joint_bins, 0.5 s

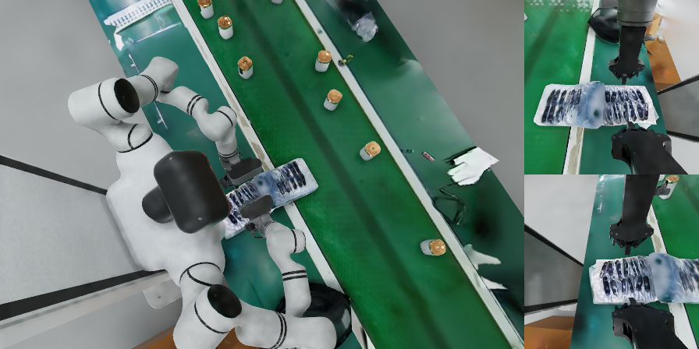R joints 31 91 -145 -105 -119 -64 154, 156 -78 89, -14 34 -93, 99 3 -14, 0. L joints -23 -106 132 108 130 83 -155, 153 47 107, -13 -34 -93, -99 -1 14, 0. Camera 141 -155 1223, 9 17 -98, 88 -47 0

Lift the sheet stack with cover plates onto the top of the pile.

116 115 126 130 131 139 112 0 143 144 128 132 125 118 144 0
